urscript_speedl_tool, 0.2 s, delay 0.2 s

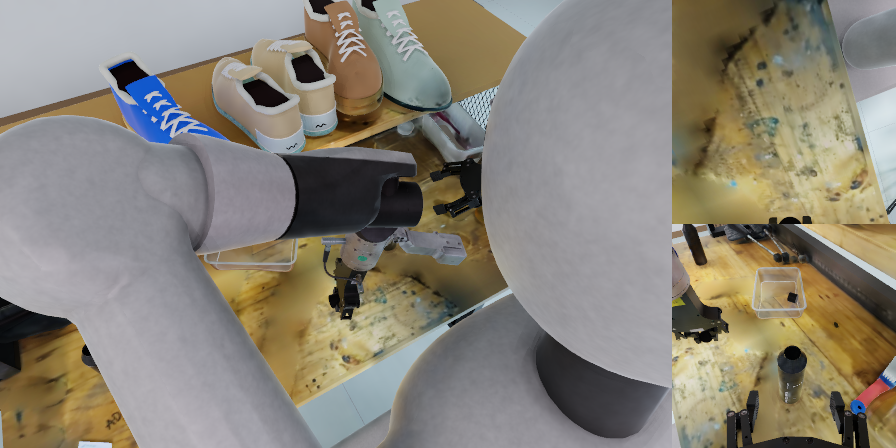R 181 555 477, -87 49 6, 7 0 100, 68. L 8 660 327, -19 98 -2, 14 0 -99, 24. Camera 724, 0 81 59, 100 0 0

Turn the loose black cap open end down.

speedl(in_tool([0.000, 0.000, 0.000, 0.00, 0.00, 0.00]), a=5) # right
rq_move(2) # right
speedl(in_tool([0.010, 0.007, 0.070, 0.00, 0.00, 0.00]), a=5) # left
rq_move(255) # left
